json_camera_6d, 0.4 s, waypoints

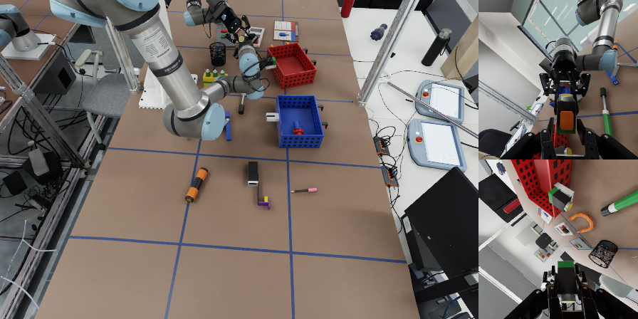R 24 -562 1345, -5 -64 77, -71 56 42, 35. L 30 -577 1372, 55 82 -17, -71 56 42, 49. Camera 1014, 1 -58 -82
{"right": {"position": [0.024, -0.562, 1.345], "rotation": [0.697, 0.527, 0.486, -0.715, 0.562, 0.416], "gripper": 0.035}, "left": {"position": [0.030, -0.577, 1.372], "rotation": [-0.439, 0.109, -0.892, -0.711, 0.564, 0.419], "gripper": 0.049}}

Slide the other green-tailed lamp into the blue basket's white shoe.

{"right": {"position": [0.022, -0.551, 1.338], "rotation": [0.711, 0.527, 0.465, -0.702, 0.572, 0.425], "gripper": 0.000}, "left": {"position": [0.015, -0.598, 1.376], "rotation": [-0.435, 0.112, -0.894, -0.715, 0.560, 0.418], "gripper": 0.056}}
